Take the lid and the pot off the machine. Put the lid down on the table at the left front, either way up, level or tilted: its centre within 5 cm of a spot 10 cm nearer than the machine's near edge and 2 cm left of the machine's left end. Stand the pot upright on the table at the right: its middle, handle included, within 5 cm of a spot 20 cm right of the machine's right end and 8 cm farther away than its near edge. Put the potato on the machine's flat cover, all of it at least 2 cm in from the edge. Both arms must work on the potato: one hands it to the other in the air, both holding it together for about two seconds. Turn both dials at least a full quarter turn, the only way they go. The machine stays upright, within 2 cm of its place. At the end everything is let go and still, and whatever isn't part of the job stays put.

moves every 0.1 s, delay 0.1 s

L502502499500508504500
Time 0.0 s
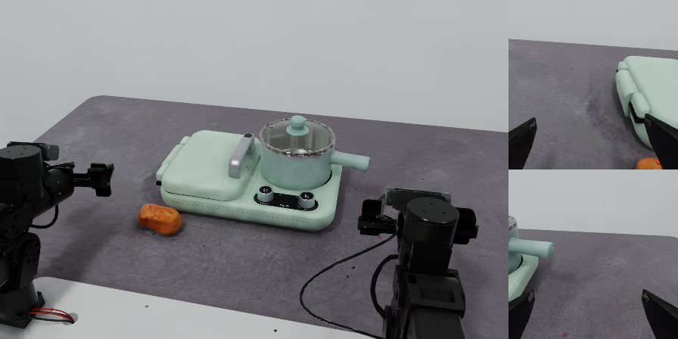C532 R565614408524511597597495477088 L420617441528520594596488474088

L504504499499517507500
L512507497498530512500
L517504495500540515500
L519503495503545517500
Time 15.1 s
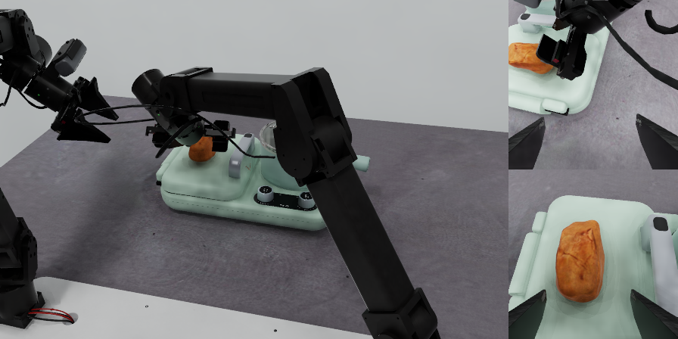C532 R472614458511569571599499486069 L433597440574567510505509401074

R554482472494490500500 L512499503500498500500
R556484475495488500500 L524498507499495500500
R555486475494487500500 L540498514499491500500
R555486476494486500500 L550499519498486501500
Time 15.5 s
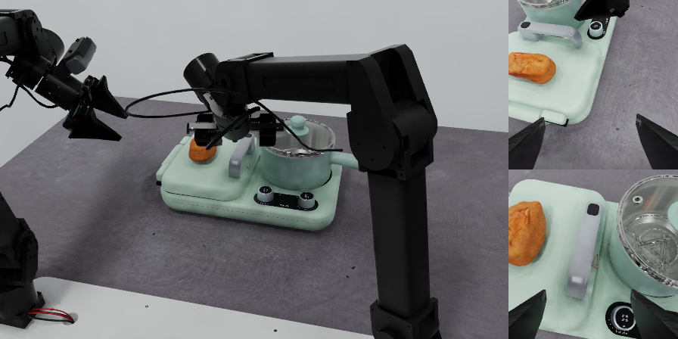C532 R494607446505574567600497496069 L440596440574566510507508401074

R557489480494486500500 L558498524498483500500
R559491481493485500500 L560497527498481500500
R560494484493484500475 L561497528498481500488
R559495485493483499475 L562496528499480500488
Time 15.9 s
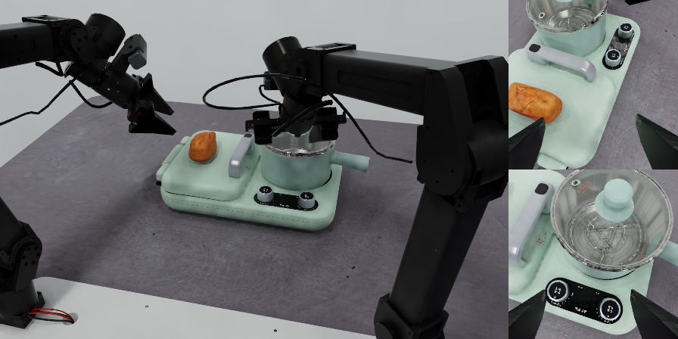C532 R515604440497578562600498508069 L460596445572568517520504402074

R558497488493483499486 L563496528500480499493
R558497489493483500500 L563496528500481498500
R549497492494485500500 L562497527500481498500
R540497495496486501500 L561497526500482499500
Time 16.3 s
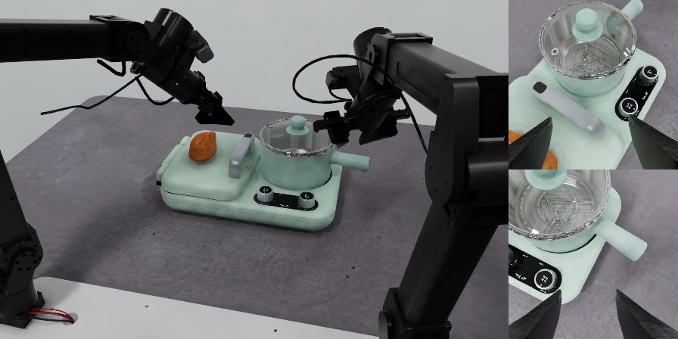C532 R544603436489585552597498524044 L488596454565569530541501409063

R526498496497488501500 L553497523500484499500
R517497496499490501500 L544499520500486499500
R505496498500493502500 L530500516501489500500
R499496499501496502500 L521501512501491500500
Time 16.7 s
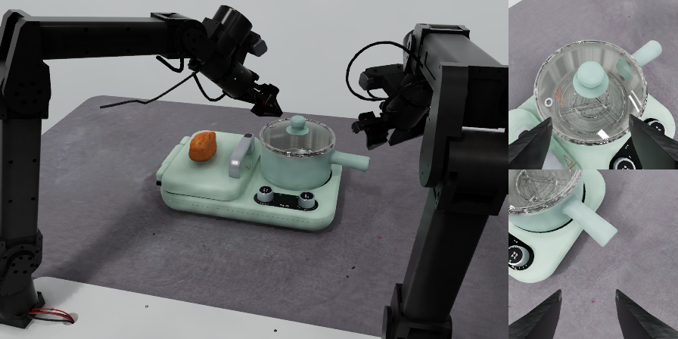C532 R556603435485587546594498533044 L508596460561570539555499416063

R495496499501497502500 L510500509502494500500
R495495499501498502500 L504500506502497500500
R495495499501498502500 L501499505
R495495500501498502500 L501499505
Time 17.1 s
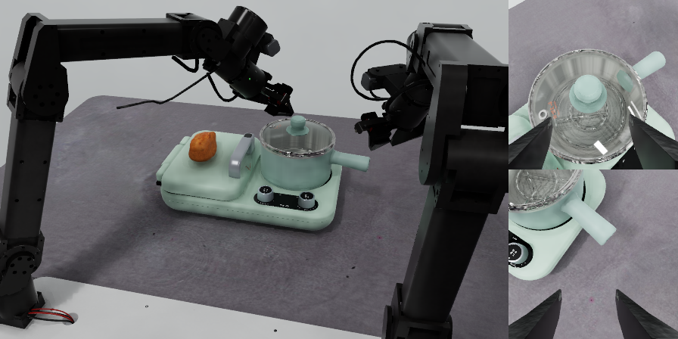C532 R556603435484587546594499535044 L512596461559570541559498419063

R497497499 L501500506
R498498499 L501500506502498500500
L501499505
L501498503
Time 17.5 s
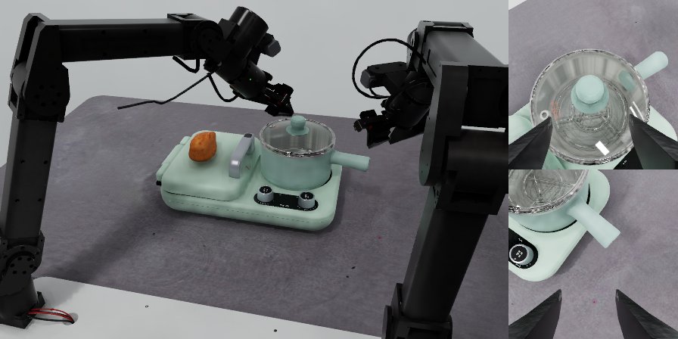C532 R555602435482587546593500536044 L512597462558570541559499419063

L501499502
hold
hold
hold
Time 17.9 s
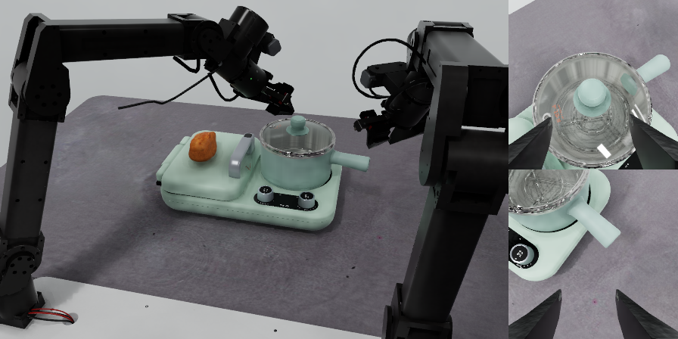C532 R555602435482587546593500536044 L512596462558569543560499420063

hold
L508509505
L517518510
L521525513
L522524513
L518517511
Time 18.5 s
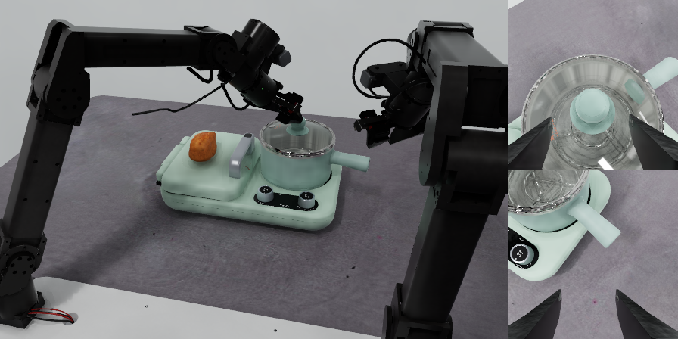C532 R555602435482587546593500536044 L517603466557570543560499420063

L514513508
L507505504501500500460
L503501501501500500460
L501499499500500500460
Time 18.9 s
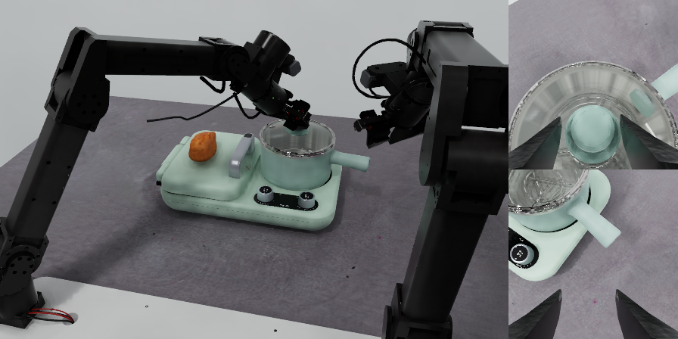C532 R555602435482587546593500536044 L522608469557570543560500420041

L501499499500500500467
L501499500500500500467
L501499500500501500467
L499490498
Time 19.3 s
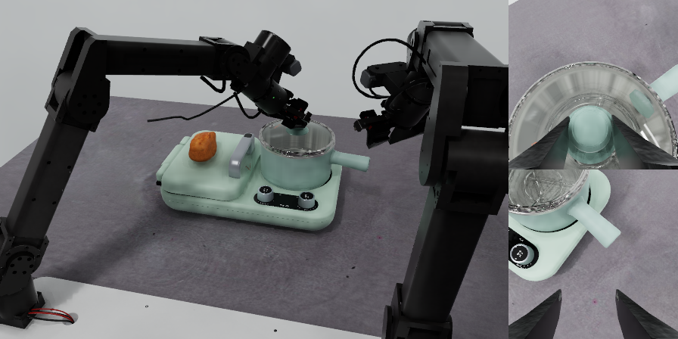C532 R555602435482587546593500536044 L522608469557570543560500420034

L498480497
L498475497
L497476498
L498483499
